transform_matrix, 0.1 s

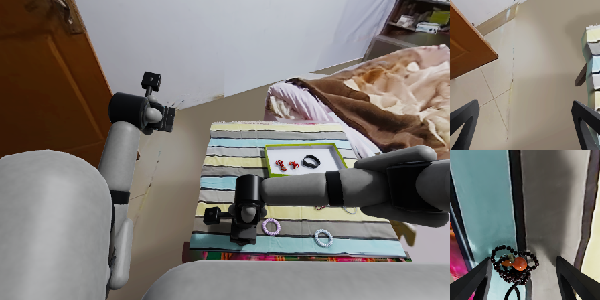R 344 4 12, 0 1 -100, 100 -9 0, 60. L 596 274 244, 75 12 -65, -2 -98 -21, 89. Base. Camera 66 59 659, 69 0 -72, 1 -100 1
right matrix: 0.091 0.996 0.001 0.344 0.996 -0.091 0.005 0.004 0.006 0.000 -1.000 0.012; gripper: 0.060
left matrix: 0.658 -0.021 0.752 0.596 -0.172 -0.977 0.123 0.274 0.733 -0.211 -0.647 0.244; gripper: 0.089
base: 0.000 0.000 0.000

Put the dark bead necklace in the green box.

right gripper: 0.057
left matrix: 0.659 -0.022 0.752 0.596 -0.173 -0.977 0.123 0.274 0.732 -0.211 -0.647 0.243
